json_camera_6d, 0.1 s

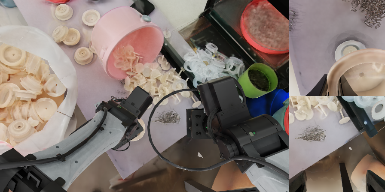R 157 59 571, 1 -3 100, 100 -3 -1, 69. L -64 121 694, -4 29 96, 83 -53 19, 13. Camera 775, 0 -27 -96
{"right": {"position": [0.157, 0.059, 0.571], "rotation": [-0.035, -0.999, -0.032, 0.999, -0.034, -0.015], "gripper": 0.069}, "left": {"position": [-0.064, 0.121, 0.694], "rotation": [-0.562, -0.798, 0.217, 0.826, -0.530, 0.193], "gripper": 0.013}}

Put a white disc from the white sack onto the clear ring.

{"right": {"position": [0.157, 0.059, 0.571], "rotation": [-0.035, -0.999, -0.032, 0.999, -0.034, -0.015], "gripper": 0.070}, "left": {"position": [-0.069, 0.121, 0.700], "rotation": [-0.558, -0.800, 0.223, 0.829, -0.522, 0.200], "gripper": 0.000}}
